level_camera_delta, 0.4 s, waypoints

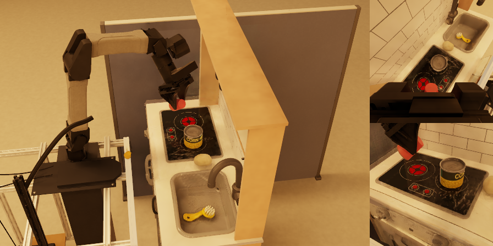R -24 899 1149, 45 82 -35, -70 8 -71, 34. Camera 1074, 0 65 76, 100 0 0

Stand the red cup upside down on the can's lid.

R511476468474471472473
